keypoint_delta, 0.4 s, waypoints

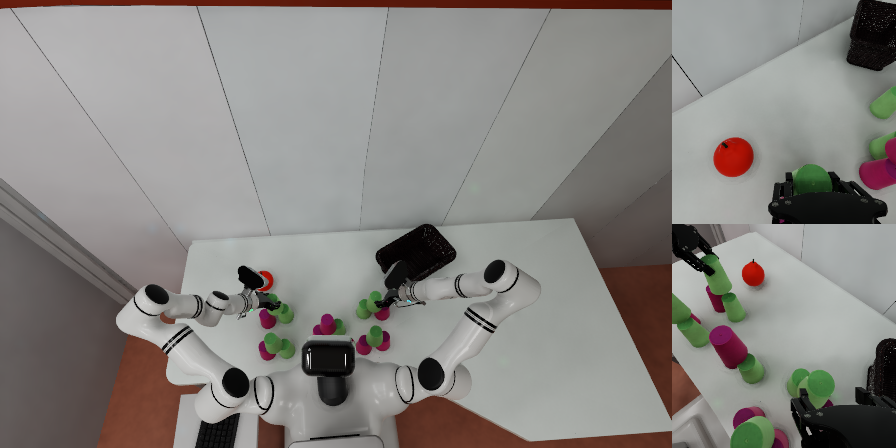R 135 1220 492, -40 87 29, 59 0 80, 62. L -253 1253 492, 29 87 40, 81 -1 -58, 45. Camera 1431, -2 84 54, 100 2 0

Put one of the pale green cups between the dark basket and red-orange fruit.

R500500500500500500500500500 L566494563493499506509499495
